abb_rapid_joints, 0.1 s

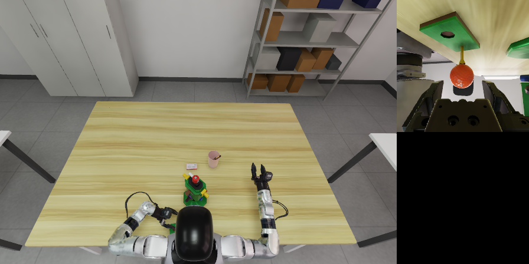R joints -7 -60 -6 2 80 3 4, 376 -321 263, 100 1 8, -4 94 34, 47. L joints -12 66 -36 -6 -28 -14 -69, 155 91 83, -21 -84 -51, 97 -24 0, 57. Camera -130 5 1116, 65 -2 -76, 0 -100 3
T_ROB_R: MoveAbsJ [-6.7,-60.1,-6.2,1.7,80.3,2.7,3.8], vmax, fine, tool0;
T_ROB_R: g_MoveTo 47.1;
T_ROB_L: MoveAbsJ [-12.0,65.8,-35.7,-6.0,-28.1,-14.0,-69.0], vmax, fine, tool0;
T_ROB_L: g_MoveTo 57.4;

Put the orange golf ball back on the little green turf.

T_ROB_R: g_MoveTo 47.6;
T_ROB_L: MoveAbsJ [-9.8,69.8,-29.9,-1.7,-37.8,-14.7,-68.9], vmax, fine, tool0;
T_ROB_L: g_MoveTo 57.9;
